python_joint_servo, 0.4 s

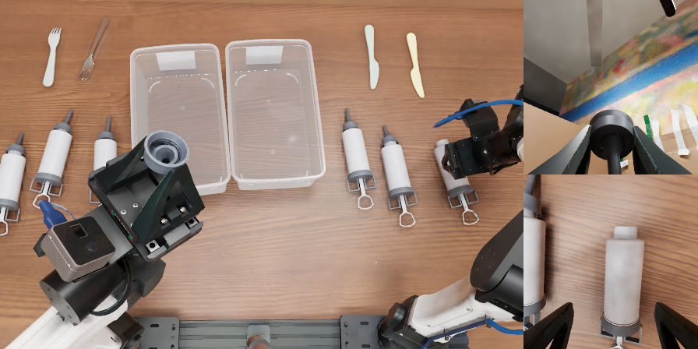R joints -26 102 74 -53 -7 -41, 324 -397 91, 19 3 -98, 24 -97 2, 65. L joints -39 55 36 85 7 -10, 150 99 552, 22 -33 92, -78 -63 -4, 32. Camera 22 35 892, 32 -4 -95, -1 -100 4
right.servo_j([-0.462, 1.775, 1.284, -0.923, -0.116, -0.719])
right.gripper.move(0.065)
left.servo_j([-0.678, 0.952, 0.633, 1.492, 0.117, -0.177])
left.gripper.move(0.032)

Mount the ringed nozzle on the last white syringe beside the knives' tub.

right.servo_j([-0.490, 1.832, 1.306, -0.911, -0.133, -0.685])
right.gripper.move(0.066)
left.gripper.move(0.025)
